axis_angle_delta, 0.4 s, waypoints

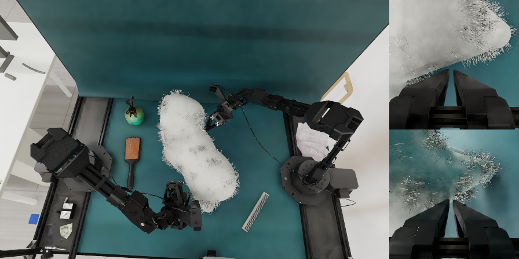R 153 -33 160, -43 69 -58, 58 -28 -76, 0. L -115 24 157, 51 -45 -73, -85 -15 -50, 0. Camera -256 8 1010, 43 1 -90, 5 -100 2

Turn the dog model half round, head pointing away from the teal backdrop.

right position: 0.2 5.1 -0.8; rotation: -0.27 0.93 0.26 13.2
left position: 0.9 -6.3 -0.7; rotation: 0.25 -0.87 -0.42 13.6
